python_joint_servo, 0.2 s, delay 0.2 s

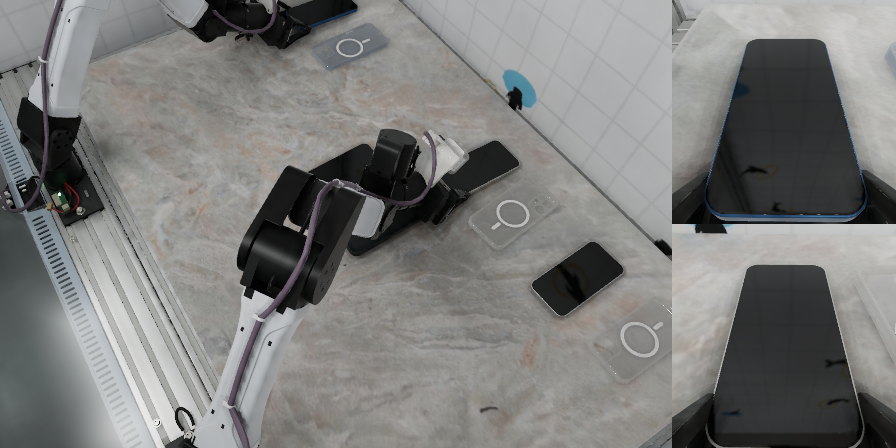R joints 31 138 84 24 27 16, 560 -66 13, 89 -1 -45, 0 -100 1, 71. L joints 17 131 66 38 15 8, 548 438 12, 89 3 -45, 3 -100 0, 71. Camera 69 -465 832, 29 45 -85, 84 -54 0
right.servo_j([0.548, 2.415, 1.458, 0.421, 0.469, 0.279])
right.gripper.move(0.071)
left.servo_j([0.299, 2.283, 1.147, 0.655, 0.255, 0.141])
left.gripper.move(0.071)

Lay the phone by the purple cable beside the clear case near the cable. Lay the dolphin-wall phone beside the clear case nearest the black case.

right.servo_j([0.556, 2.391, 1.515, 0.237, 0.425, 0.336])
right.gripper.move(0.068)
left.servo_j([0.291, 2.249, 1.202, 0.490, 0.233, 0.172])
left.gripper.move(0.069)
